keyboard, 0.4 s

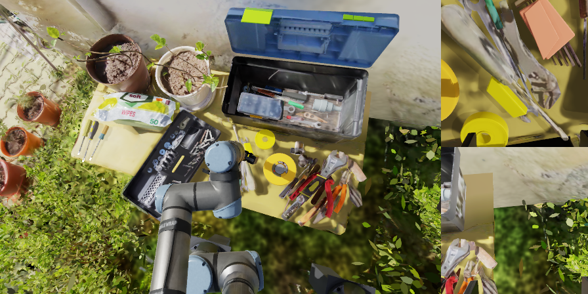R 466 694 9, 11 87 47, 97 0 -24, 88. L -47 973 184, 10 97 23, -92 0 40, 87. Camera 1118, -11 97 20, 99 11 0

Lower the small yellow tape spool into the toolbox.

L> d37 f15 w19 i2 q1 l1
